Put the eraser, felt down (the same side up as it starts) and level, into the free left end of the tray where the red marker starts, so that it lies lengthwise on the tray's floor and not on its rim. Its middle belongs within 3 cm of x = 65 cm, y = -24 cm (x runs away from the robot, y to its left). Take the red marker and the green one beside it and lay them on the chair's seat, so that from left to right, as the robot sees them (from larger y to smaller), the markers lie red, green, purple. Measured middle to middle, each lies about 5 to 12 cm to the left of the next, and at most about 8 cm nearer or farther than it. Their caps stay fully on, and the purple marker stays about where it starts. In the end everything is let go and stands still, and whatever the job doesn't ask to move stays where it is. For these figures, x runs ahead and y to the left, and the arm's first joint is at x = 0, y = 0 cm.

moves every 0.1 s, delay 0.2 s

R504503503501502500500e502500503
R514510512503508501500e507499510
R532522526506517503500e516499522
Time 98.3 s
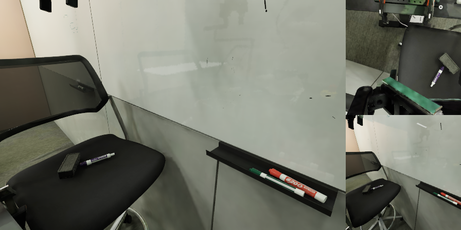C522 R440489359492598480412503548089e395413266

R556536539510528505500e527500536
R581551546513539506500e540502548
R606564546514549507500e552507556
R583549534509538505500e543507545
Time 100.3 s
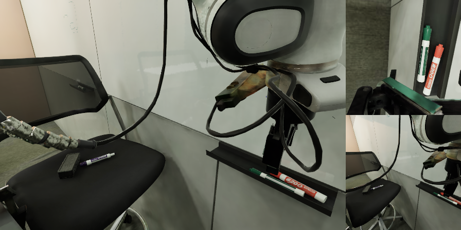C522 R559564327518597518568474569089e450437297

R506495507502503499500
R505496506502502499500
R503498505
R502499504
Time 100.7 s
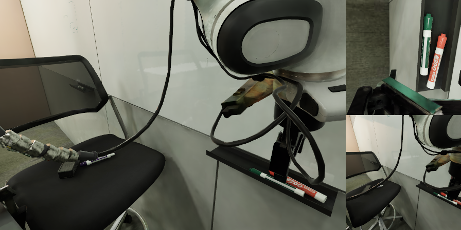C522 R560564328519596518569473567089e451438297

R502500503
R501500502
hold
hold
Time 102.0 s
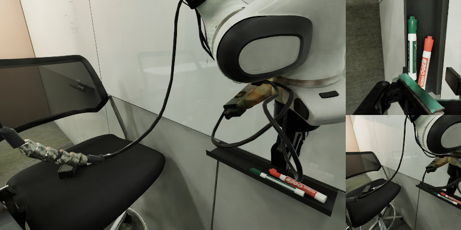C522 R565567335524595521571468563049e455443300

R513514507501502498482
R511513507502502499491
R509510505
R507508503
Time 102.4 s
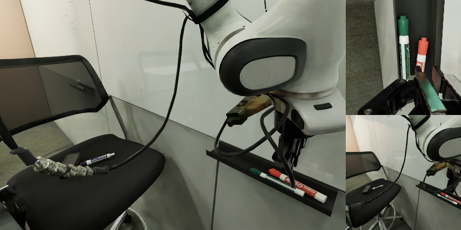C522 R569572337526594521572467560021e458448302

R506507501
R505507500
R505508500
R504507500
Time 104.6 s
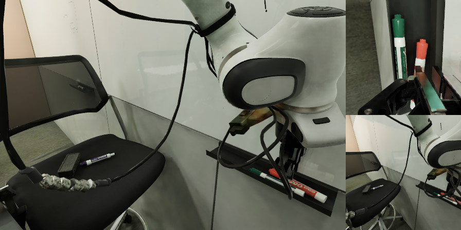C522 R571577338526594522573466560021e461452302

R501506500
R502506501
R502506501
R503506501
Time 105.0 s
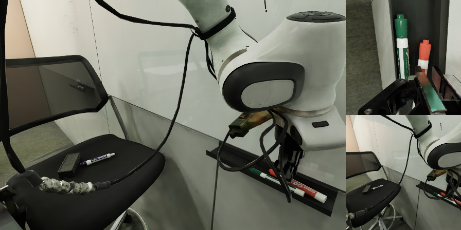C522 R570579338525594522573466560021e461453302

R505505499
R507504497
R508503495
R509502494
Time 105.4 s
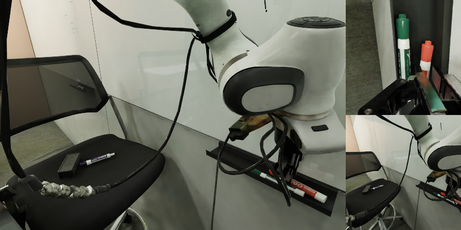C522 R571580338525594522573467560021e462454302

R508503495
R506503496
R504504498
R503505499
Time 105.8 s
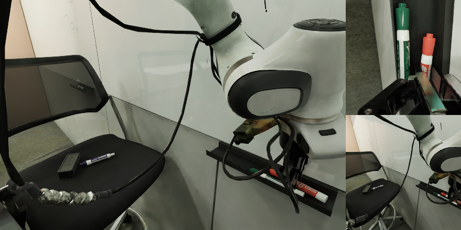C522 R573581336526594522573466560021e463455302

R502505499
R502506499
R502506499
R502508498
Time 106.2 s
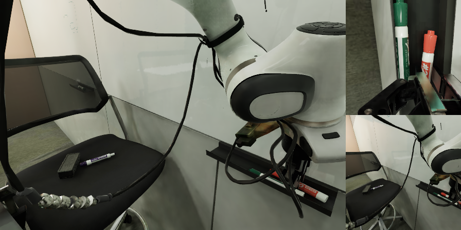C522 R574582336526594522572466560021e464456301

R501508498
R501508499
R500508499
R500508499
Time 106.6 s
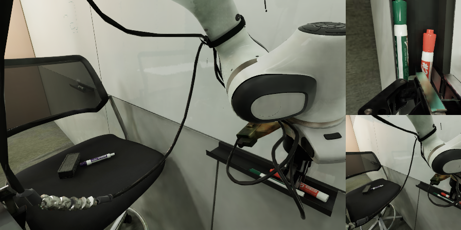C522 R574582335526594522572466560021e464456301

R500508499
R500508499
R500508499
R500508499
R500508499499500500478
R499508499499500500478
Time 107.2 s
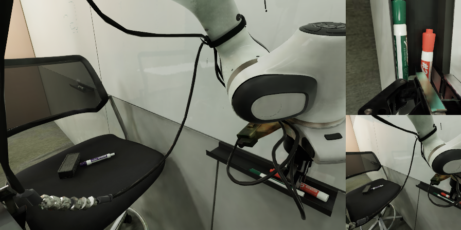C522 R574582335526594522572466560021e464456301

R499507499499500500481
R499507499499500500482
R499507499499500500482
R499507499499500500482
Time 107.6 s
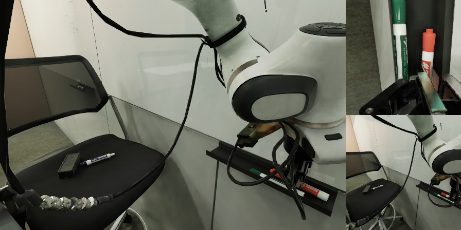C522 R575582336526594522572465560017e464455301

R499507499
R499507499
R499507498
R499507498
R499507498
R499507498
R499507498
R499507498
R498507498
R498507498
R498507498
R498507498
R497495497
R495483496
R489471496
R483458497499498500490
R469455504498495500490
R456457509497492501490
R444465514496490502490
R439473516495490502490
R438478515495489502490
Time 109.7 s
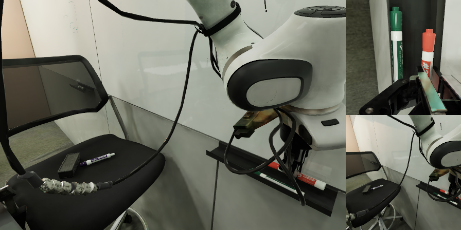C522 R568575340525594524568465565017e459450302

R439480514495489501490
R442480512495489500490
R443479512496490499490
R443479513496490499490
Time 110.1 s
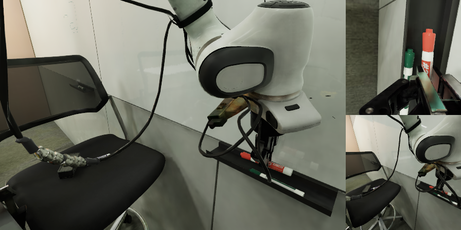C522 R555574347521595523562469572017e454444303

R443479514496489499490
R443479514496489499490
R444480514497489499490
R444481514497489499490
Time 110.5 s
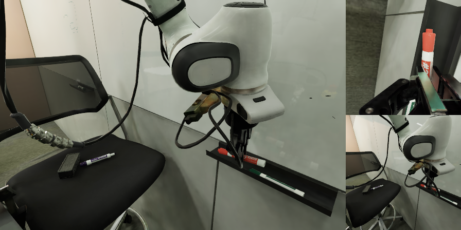C522 R540574355518596522553472580017e447439305

R444482514497489499490
R445484514497489499490
R445485514497490499490
R446486514497490499490
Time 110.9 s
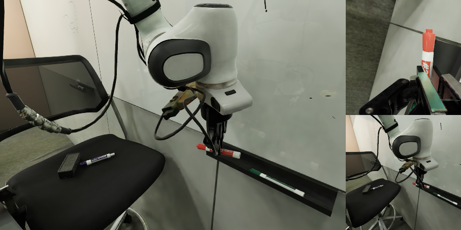C522 R526574362515597521543475587017e442436307

R447487513497490499490
R447488514497491499490
R448490514497491499490
R448491514497492499490
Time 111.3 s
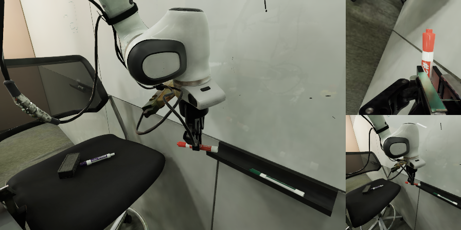C522 R513575368512597519532478592017e437434309

R449492514497492499490
R450492514498492499490
R450493514498492499490
R451493514498492499490
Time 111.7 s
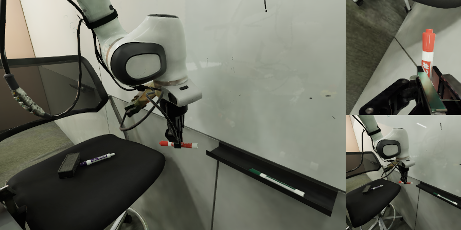C522 R500578375510598518522481596017e432433312

R451493514498492499490
R451494514498492499490
R452494515498492499490
R453495515497492499490
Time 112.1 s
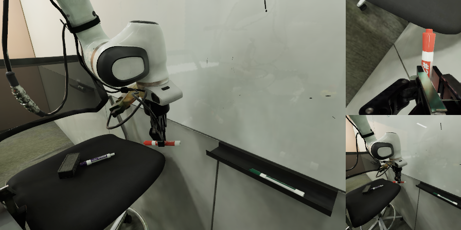C522 R488580381508598516512483598017e429433314

R453496515497492499490
R454498515497492499490
R454500514497492500490
R455501514497492500490
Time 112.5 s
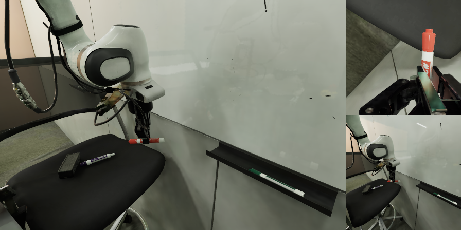C522 R475582388506599515501485599017e424434317

R456501515497492500490
R457501516497492499490
R457501518497492499490
R457501520496492499490
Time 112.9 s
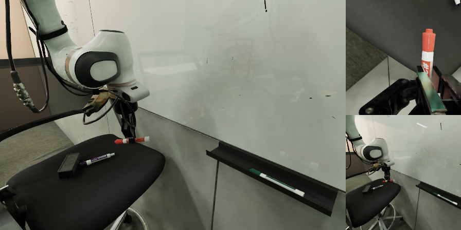C522 R461585393504599513491487599017e420435321

R458501520496492500490
R458502520496492500490
R459502519496492500490
R459502519495492500490
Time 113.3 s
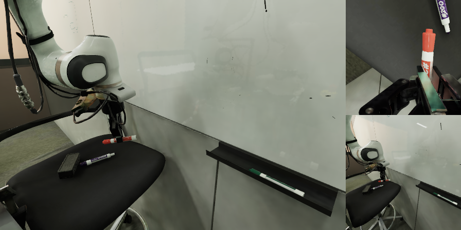C522 R448588400503599512480489597017e416437325

R459502519495492500490
R459501520495492499490
R459501520495492499490
R459501520495492499490
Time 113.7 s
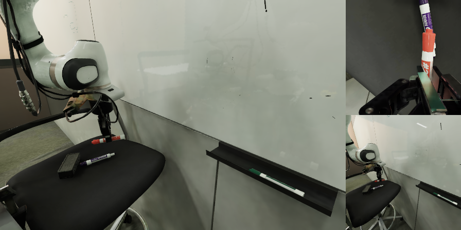C522 R434592408501600509468492594017e411441330

R459501520495492499490
R460501520495492499490
R461501520495492499490
R461503521495492498490
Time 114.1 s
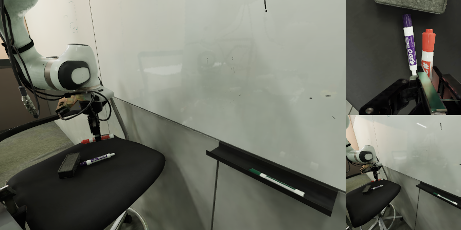C522 R422594414499600507460494591017e407444333

R462504521495493498490
R463508521495493498490
R465512521496494498490
R469518520496495497490
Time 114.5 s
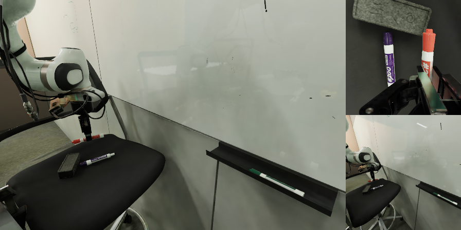C522 R409598420498600503451496587017e403450337

R474522518497496497490
R483516513497498497490
R489515510497499497490
R494512508498500497490
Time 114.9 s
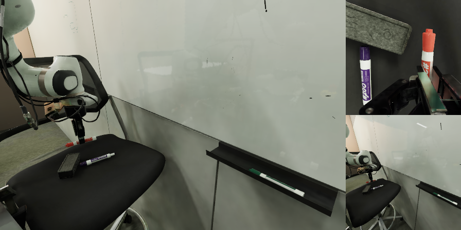C522 R399606425497600502445497583017e400457342

R496510508498501497490
R496507507498501497490
R497502506498501497490
R497500505498501497490
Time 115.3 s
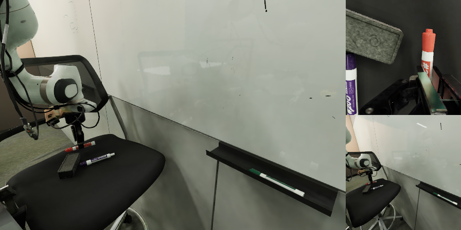C522 R397613427497600501444498583017e399464345

R498498503498502496490
R498497502498502496490
R498497502498502496490
R499497502498501497490
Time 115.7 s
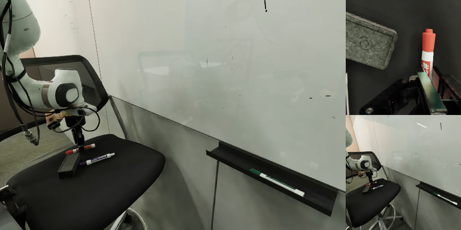C522 R396616428497600501444498583017e398467346

R499499501498501497490
R500499500498501497490
R500498499498501497490
R501497499498501497490
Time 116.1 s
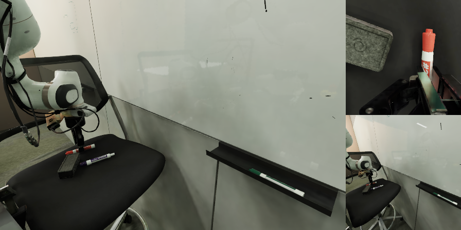C522 R395617429497600501444497583017e398469347

R501496499498501497490
R501495499498501497490
R501495499498501497490
R501495499498501497490
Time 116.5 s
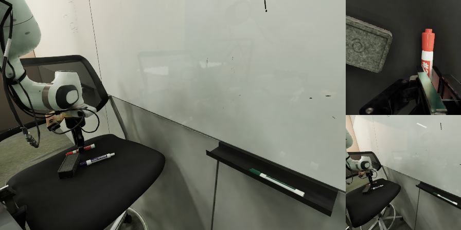C522 R395618429497600501444497583017e398469347

R501495499498501497490
R501495499498501497490
R501495498499501497490
R502496499
R502496499
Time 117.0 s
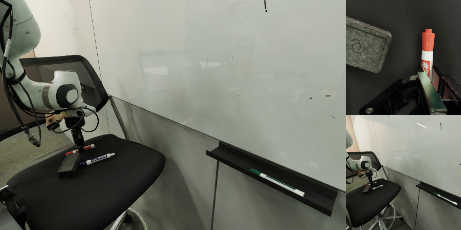C522 R395617429499600500445499583017e397469347

R502496499
R502496499
R502496499
R502496499
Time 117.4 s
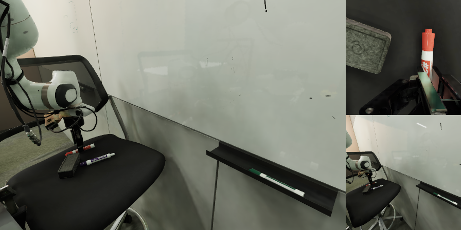C522 R395617429500600500445500583017e396469347

R501496499
R500497499
R499497498
R499498498
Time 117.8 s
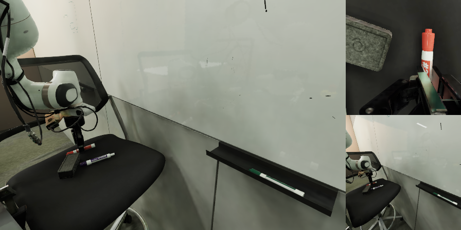C522 R396617429501600500445501584017e396469347

R499499498
R499499497
R499500497
R499500498
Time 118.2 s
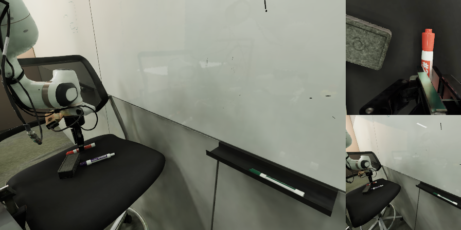C522 R396616429501600500445501584017e396469347

hold
hold
hold
hold
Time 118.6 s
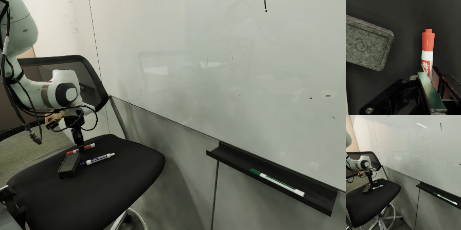C522 R396616429501600499445501584017e396468347

R499500500500500501514
R499500500500500501514
R499500500500500501514
R499500501500500501507
hold
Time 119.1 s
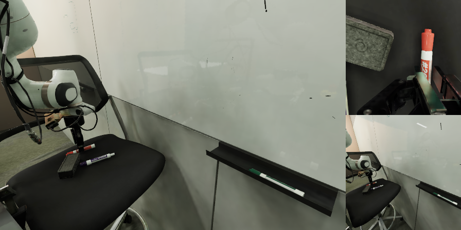C522 R396616429501600499445501584032e396468347

hold
hold
hold
hold
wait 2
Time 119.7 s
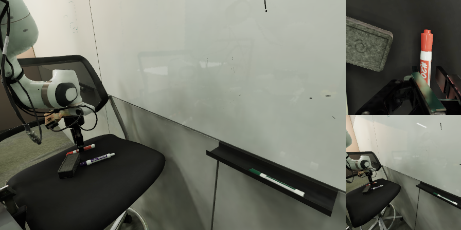C522 R396616429500600499445500584031e397468346

R500489500
R500478500
R500465498500498500500
R500456494499496500500
R502457485499488499540
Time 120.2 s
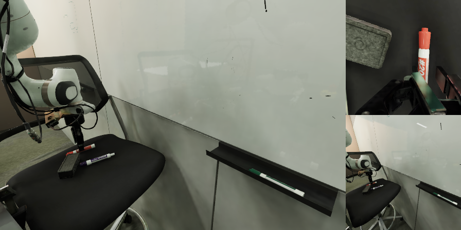C522 R396613430500600500445500583031e397465345

R503462477499482499540
R504474471499477499540
R505483468499475500536
R505491469499474500528
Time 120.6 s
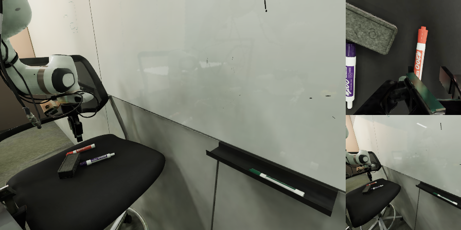C522 R396601426500600500431500572056e399456341

R506496471500473500519
R505498474502473500511
R504499476503473500500
R504499477503473500500
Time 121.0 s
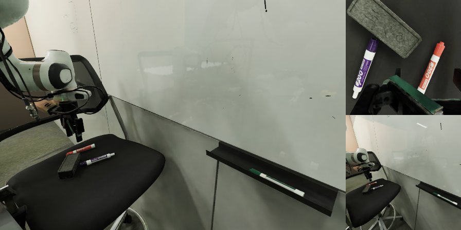C522 R397599418500600497416501554079e401451338

R504498477503473500500
R504498478503473500500
R504497478503473500500
R504497479503473500500
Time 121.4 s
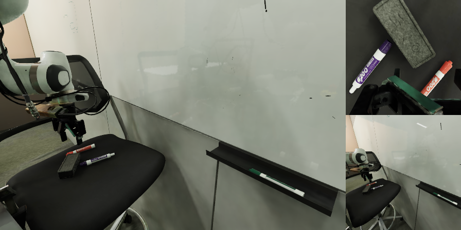C522 R398600411500600497404501529079e404448336

R504497480503475500500
R503497486503481500500
R502497488503484500500
R501497491503486501500
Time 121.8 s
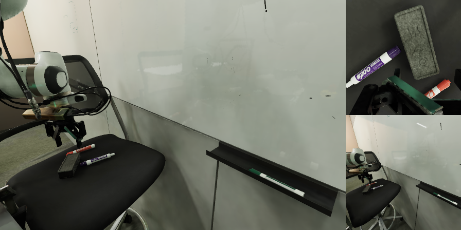C522 R399600404500600497400501504079e407445334

R501498492503486501500
R502498493503487501500
R503498494503488500500
R502498494503488500500
